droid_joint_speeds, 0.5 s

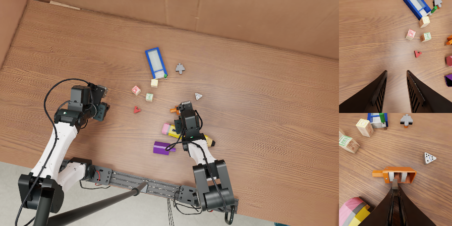R joints 25 94 33 7 -1 1, 325 -100 32, 56 27 -78, 42 -91 -2, 9. L joints 3 67 44 -41 10 8, 276 234 132, 45 -15 -88, -16 -98 8, 37. Camera 55 -100 1172, 23 5 -97, 21 -98 0

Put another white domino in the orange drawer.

[0.00, 0.00, 0.00, 0.00, 0.00, 0.00, 0.97, 0.00, 0.00, 0.00, 0.00, 0.00, 0.00, 0.61]
